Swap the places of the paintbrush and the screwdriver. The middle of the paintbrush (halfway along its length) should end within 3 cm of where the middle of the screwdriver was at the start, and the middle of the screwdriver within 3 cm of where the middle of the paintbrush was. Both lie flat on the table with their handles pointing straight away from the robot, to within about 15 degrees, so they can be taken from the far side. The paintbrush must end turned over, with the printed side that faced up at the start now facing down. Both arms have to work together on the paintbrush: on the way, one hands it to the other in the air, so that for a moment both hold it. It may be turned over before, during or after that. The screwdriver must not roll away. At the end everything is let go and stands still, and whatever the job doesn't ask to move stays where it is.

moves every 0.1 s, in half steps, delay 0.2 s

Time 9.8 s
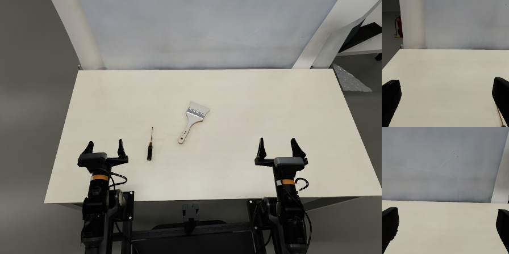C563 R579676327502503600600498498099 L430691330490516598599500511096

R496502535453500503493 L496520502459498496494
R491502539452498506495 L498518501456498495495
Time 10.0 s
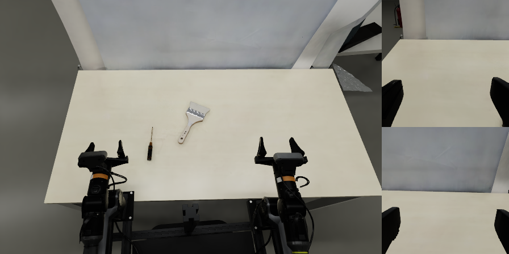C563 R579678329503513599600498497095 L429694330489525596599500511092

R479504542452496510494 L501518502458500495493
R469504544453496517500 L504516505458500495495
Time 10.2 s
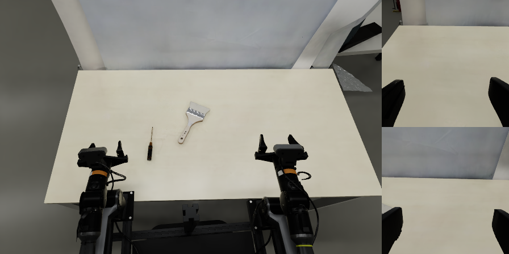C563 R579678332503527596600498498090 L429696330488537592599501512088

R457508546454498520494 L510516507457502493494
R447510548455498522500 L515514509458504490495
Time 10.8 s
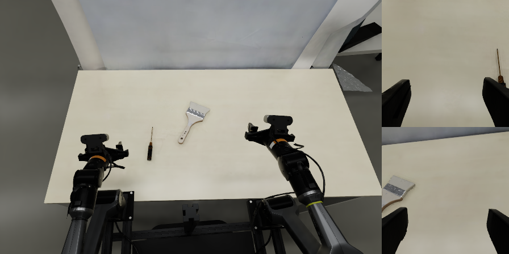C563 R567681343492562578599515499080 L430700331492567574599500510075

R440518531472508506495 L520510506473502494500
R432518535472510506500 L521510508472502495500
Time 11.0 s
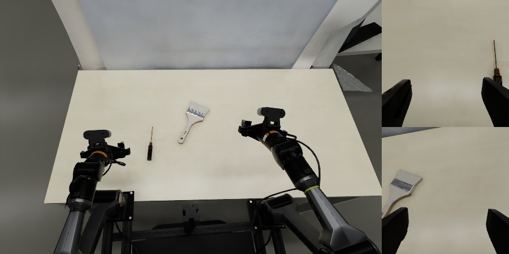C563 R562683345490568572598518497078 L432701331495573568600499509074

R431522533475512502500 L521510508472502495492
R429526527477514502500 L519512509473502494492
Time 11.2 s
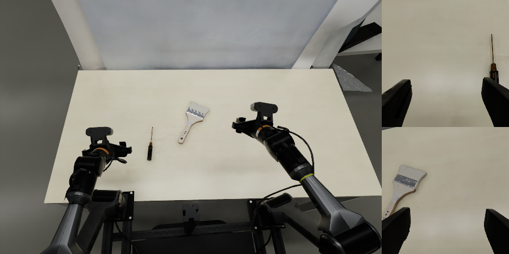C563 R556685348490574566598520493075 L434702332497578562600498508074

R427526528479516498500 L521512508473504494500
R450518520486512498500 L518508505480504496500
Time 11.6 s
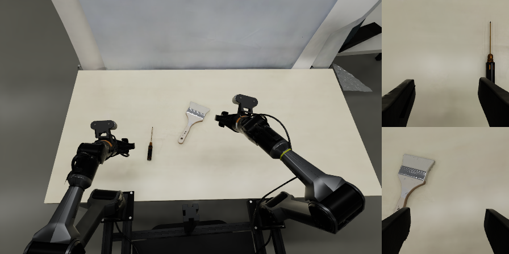C563 R544691352492583556597520483075 L436704333499586550600497507067

R433528517489514494500 L526514508472504497500
R451520513493510494500 L520510506479502498500
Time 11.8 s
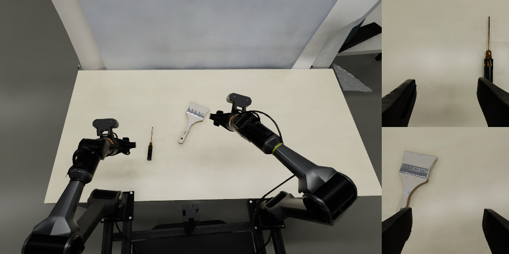C563 R539693353494585553596519480070 L437705334499589545600498506064

R451522509495512494500 L522510505479500498495
R443526506497512493500 L524514505477500497495
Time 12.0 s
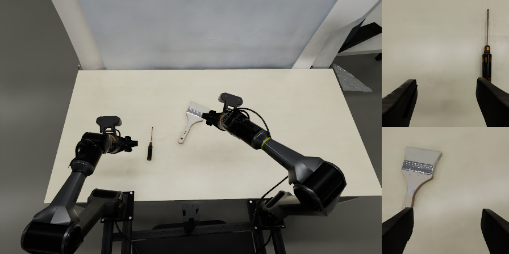C563 R533695354497586550596517476068 L439706334500592539600498505063

R433532506497516493500 L527514506473502499500
R452524506499512492500 L521512504479502498500
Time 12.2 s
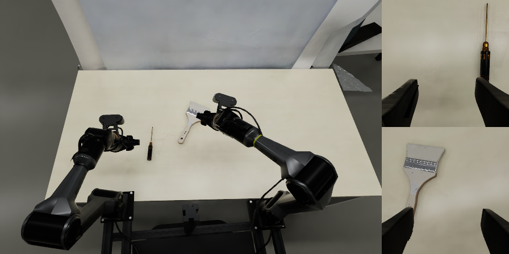C563 R529698355499587549595516474068 L440707335500594534600498504059

R452524502501512493493 L523514503479500498500
R447528500501512493492 L526516504478500499500
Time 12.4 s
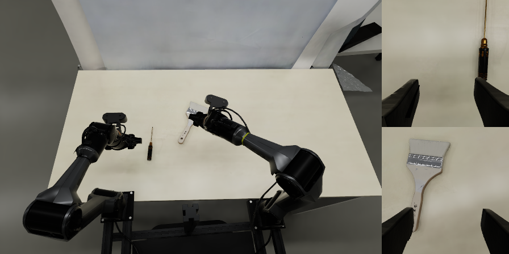C563 R523701354502588548594514470068 L442708335500596527600499503058

R437534497503514492500 L528518505473500499500
R455524496503510492500 L523512503479500498500
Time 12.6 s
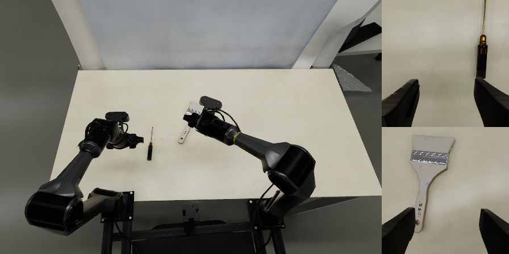C563 R518703354504588547594513468063 L443710336500598522600499503058

R461522496503510492500 L522512501480500500491
R463520495506510493500 L522514499480500500491
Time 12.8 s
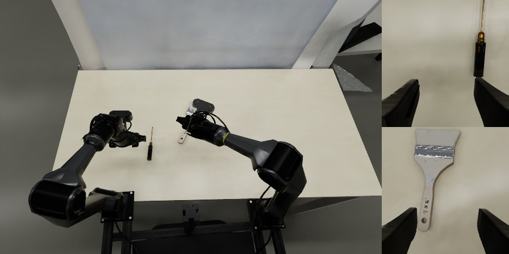C563 R512707354506588547593512465061 L445711337500599516600500502058

R464520494506510493500 L522514499480500500500
R469518494506508493500 L519512498483500501500
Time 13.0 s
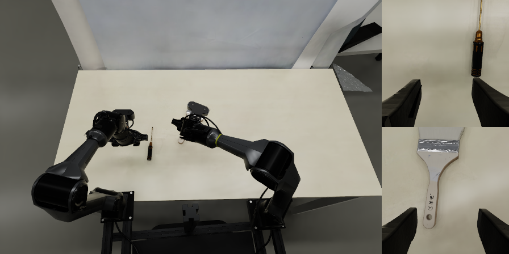C563 R509709353508588547592511463061 L446712337500599512600500502052

R481510497505506496500 L514508498487500499500
R487506499505506496493 L513506499489500500500
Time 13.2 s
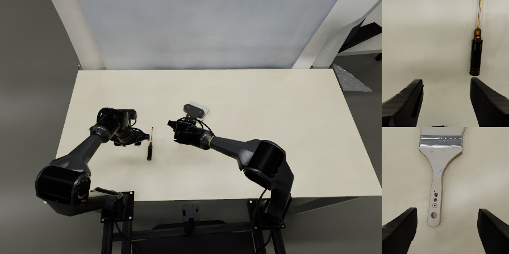C563 R505711352510587548591511461061 L447714337499600507600501501050

R489504500505506496493 L513506499489500500500
R489504500505504496500 L513506499491500500500
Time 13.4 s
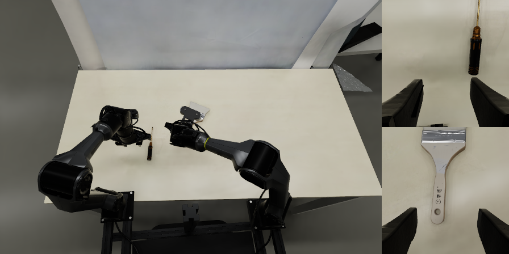C563 R503713351511587548591511460059 L448714338499600504600501501050

R491504500505504496500 L512506497491498500500
R491504500505504496500 L512504497491498500500
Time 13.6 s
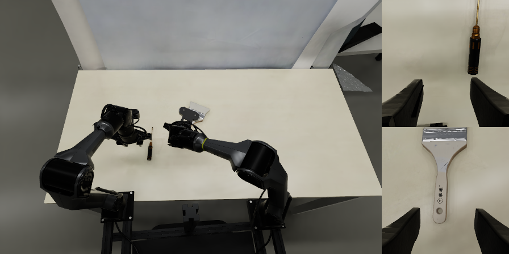C563 R502714351512586549590511459055 L449715338498600502600502501050

R492504501505504496500 L512504497491498500500
R492504501504504494500 L513504499491500500500
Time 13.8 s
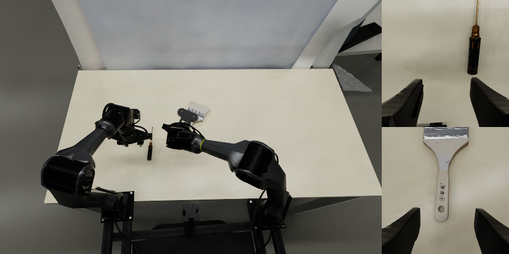C563 R501714350512586549590511458055 L449715338498600501600502501050

R496500502504502494500 L510504498493500499500
R502496504505502496500 L507502497
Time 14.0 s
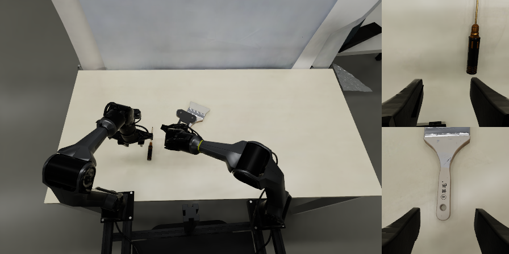C563 R499715350513586549590511457055 L450716338498600499600502500050

R504494505 L507500497
R505494506 L507500497
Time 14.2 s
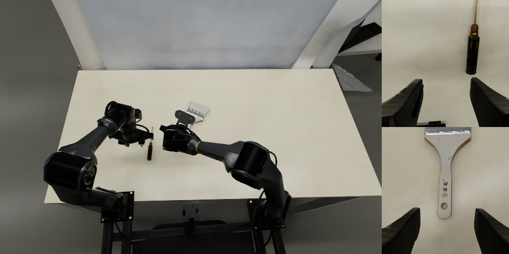C563 R499716349514586550590511457055 L450716338498600498600502500050

R506494504 L507500497
R506494504 L505500498
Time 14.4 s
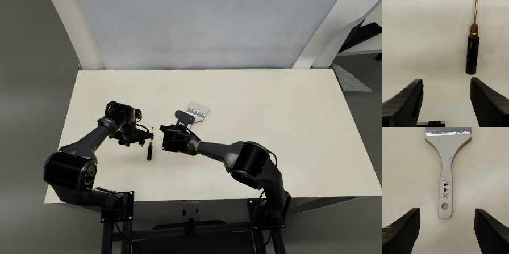C563 R499716350514585550590511457055 L450716338498600498600502500050

R504496505
R503496503
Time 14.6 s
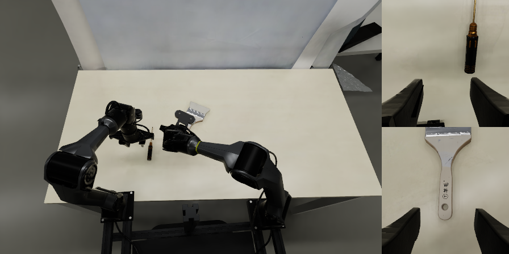C563 R499716350514585551590511457055 L451716338498600497600502500050

hold
hold
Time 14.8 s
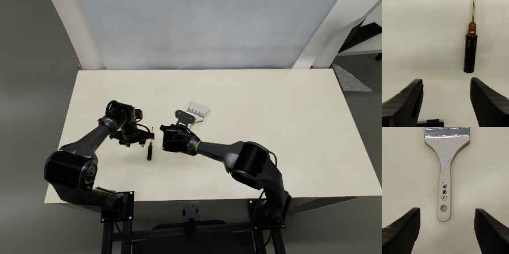C563 R499715350515585551590510457055 L451716338498600496600502500050

hold
hold
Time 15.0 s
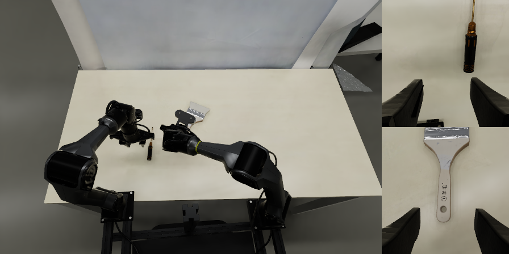C563 R499715350515585551590510457055 L451716338498600496600502500050

R501510506498500496500
R501520513498500495500
R501544528497500493500
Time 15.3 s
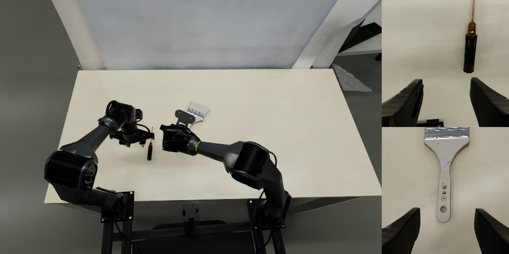C563 R499715350515585551590510457055 L451716338498600496600502500050

R505560540496500491500
R506552537495500494500
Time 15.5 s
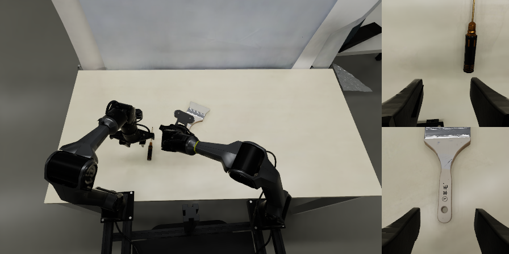C563 R499717351517585551590508457055 L451716338498600496600502501050

R504552538496498495500
R501550537
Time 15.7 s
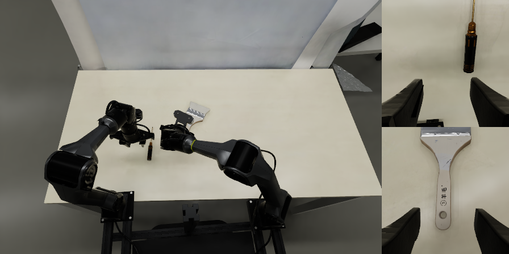C563 R499722353520585549590505456055 L451716338498600496600502501050

R499552538497498499500
R501544532
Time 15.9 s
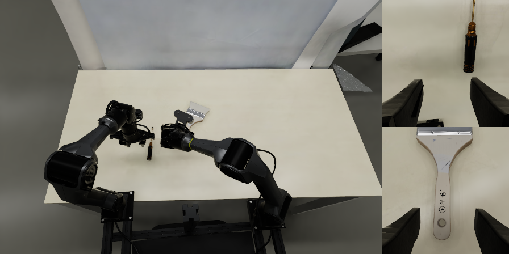C563 R500726356521585548590503456055 L451716338498600496600502501050

R501536526499498498500
R501530522499498498500
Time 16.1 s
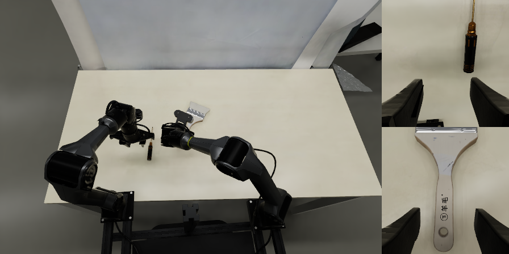C563 R500731358522585548590502456055 L451716338498600496600502501050

R500524520
R500522515497498499500
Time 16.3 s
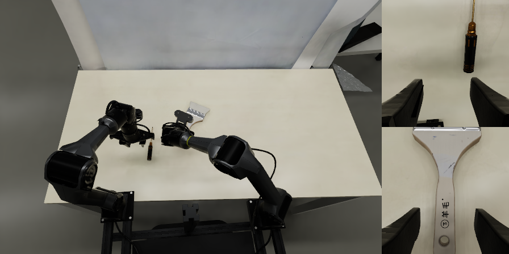C563 R501734360523585547590500456055 L451716338498600496600502501050

R500518515
R501516513
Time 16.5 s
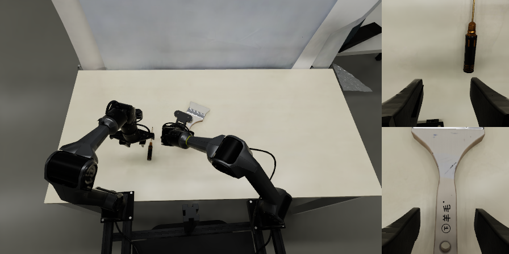C563 R501736361524585547590500456055 L451716338498600496600502501050

R500514511500498500500
R500514511499498498500
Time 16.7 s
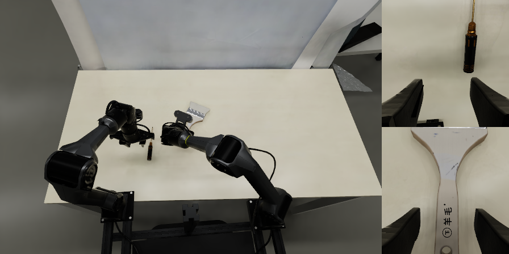C563 R501737362524585547590499456055 L451716338498600496600502501050

R500514511
R501508508
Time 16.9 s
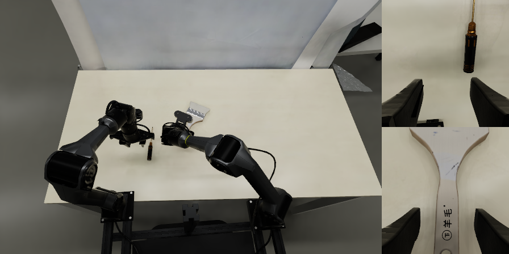C563 R501739362525585547590498456055 L451716338498600496600502501050

R503504507
R503500507
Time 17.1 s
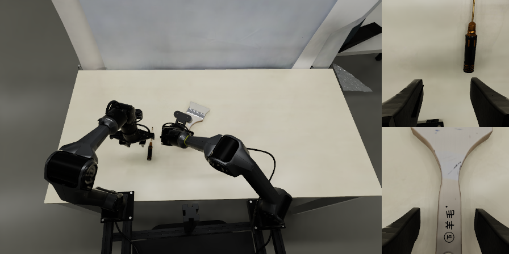C563 R501740362525585547590498456055 L451716338498600496600502501050

R502500505
R502500505
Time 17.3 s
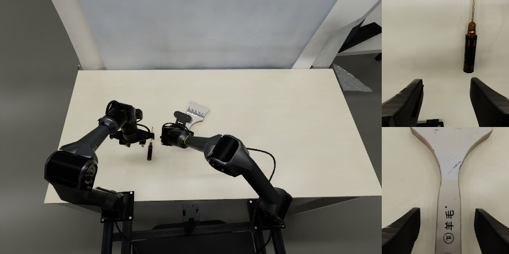C563 R501740363525585547590497456055 L451716338498600496600502501050

R502500505
R502500505
R502500504
R500500500
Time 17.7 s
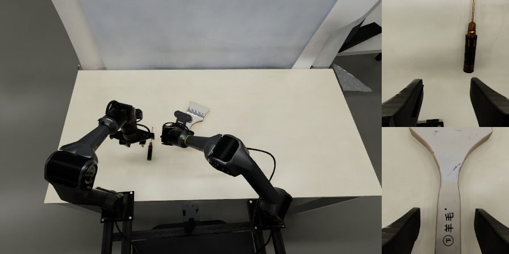C563 R501740363525585547590497456055 L451716338498600496600502501050

hold
hold
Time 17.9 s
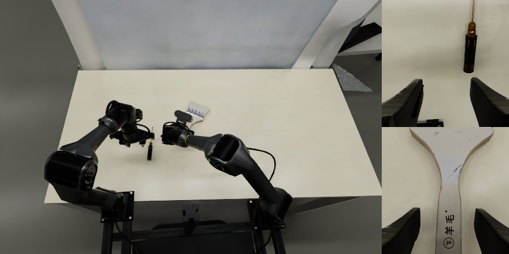C563 R501740363525585547590498457055 L451716338498600496600502501050

R499500498500500500460
R499500498500500500460
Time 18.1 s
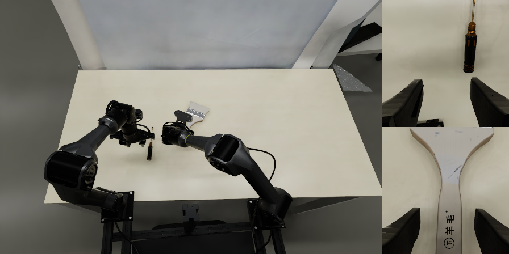C563 R501740363524585547590498457055 L451716338498600496600502501050

R499500498500500500461
R500500500500500500477
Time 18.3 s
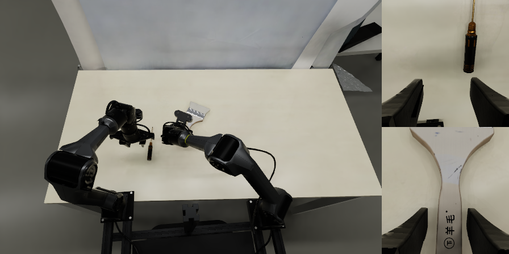C563 R501740363524585547590498457031 L451716338498600496600502501050

R500500500499500498478
R499500498500500500478
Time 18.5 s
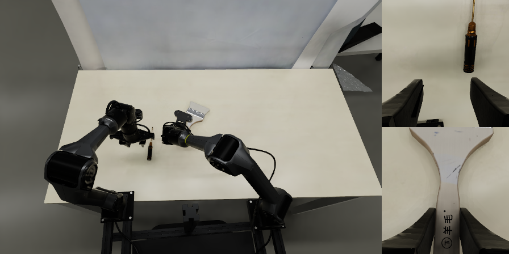C563 R501740363524585547590498457023 L451716338498600496600502501050

R502488499499500503490
R502476499498502505490
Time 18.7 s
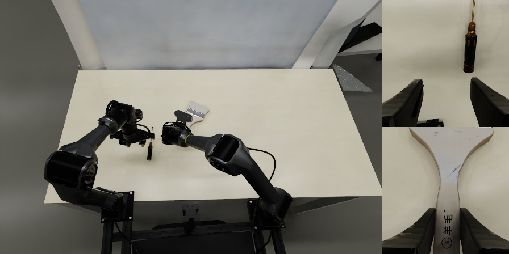C563 R501740363524585547590498457023 L451716338498600496600502501050

R509448496499504507490
R514424496499506512490
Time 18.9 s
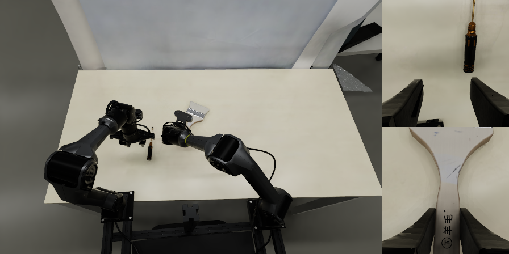C563 R501740363524585547590498457023 L451716338498600496600502501050

R518412496499506512490
R528410494499508512490
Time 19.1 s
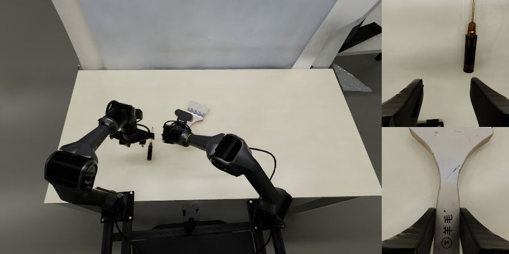C563 R501736363523586546590500457023 L451716338498600496600502501050

R533412492497508512490
R535418491497508512490
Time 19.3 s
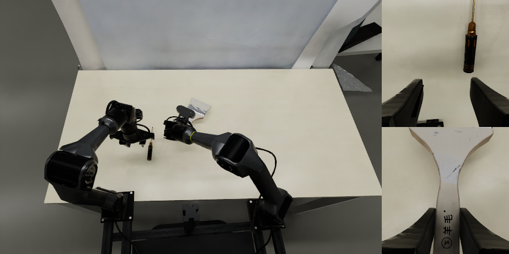C563 R502729363520587546590503456023 L451716338498600496600502501050

R541422488496508515490 L504510500491500500500
R544424487497510517490 L512520501485500500500
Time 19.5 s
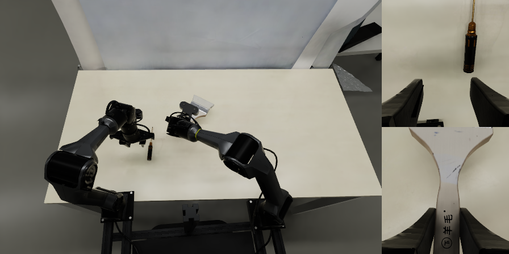C563 R504722362517587545589506454023 L451716338498600496600502501050

R546432486495510518490 L525542502478500499500
R543438488495510518490 L535558504474500501500
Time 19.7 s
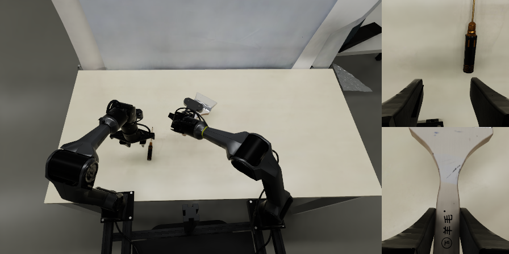C563 R507716362515588544587509452023 L451717338498600494600502501050

R529458491495506513490 L529548502480500500500
R523468492497506512490 L528550503484500498500
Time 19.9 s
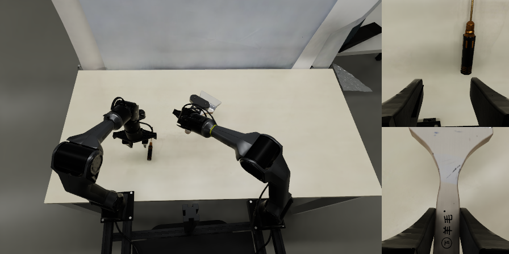C563 R511710361511590543585513450023 L453721338498599487600502501050

R518474492497506512490 L528552505487500499500
R516474493497506512490 L527554507488500499500
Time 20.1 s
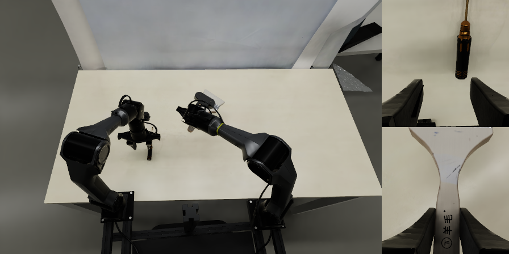C563 R513707360509590542584516448023 L456725338498598480600502500050

R511476495499504512490 L524544509490500498500
R507478497499502512490 L518536505490500498500
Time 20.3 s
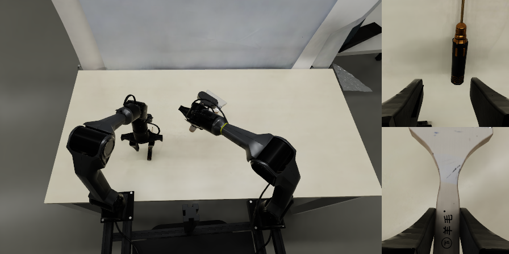C563 R515705360508591541583517446023 L458730338498597475600503500050

R505482498499502512490 L513530505493500499500
R504484500499502512490 L510526502493502499500
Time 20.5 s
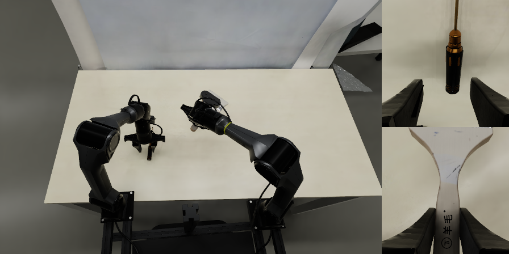C563 R516704359506592540581519445023 L459734338498596471600503501050

R503484501500502511490 L508522503495502498500
R500486500500502509490 L508520503495502498500
